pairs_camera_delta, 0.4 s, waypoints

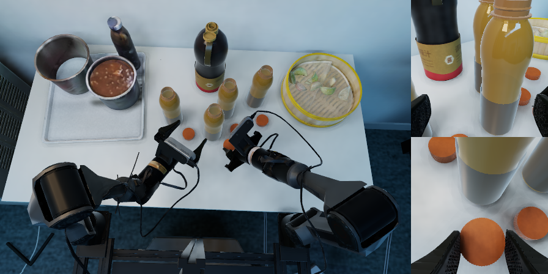R 82 28 874, -43 -21 88, 67 -73 16, 41. L -46 -11 807, 57 -68 46, 81 56 -18, 91. Camera 895, 1 -32 -95

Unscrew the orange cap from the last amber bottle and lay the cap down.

R: position x=-6 y=+20 z=+32 rotation rx=-3.9 ry=-4.0 rz=-1.8 grip=-30 | L: position x=+1 y=+1 z=+2 rotation rx=-0.4 ry=-0.5 rz=+0.3 grip=+1
